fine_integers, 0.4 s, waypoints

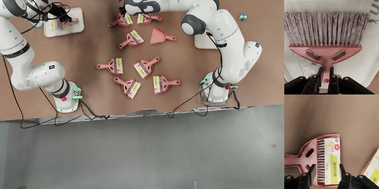R 563 71 64, 11 20 -97, 35 -92 -15, 51. L 577 524 32, 5 -45 -89, 99 15 -2, 17. Camera -315 8 1161, 22 -1 -98, -7 -100 -1
56268,7116,6399,-29097,-5138,-2151,5107,57691,52350,3160,17953,20989,-4597,1740

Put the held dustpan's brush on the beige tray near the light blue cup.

56271,7118,6401,-29100,-5153,-2124,5090,58301,51871,3818,17983,20575,-4624,4823
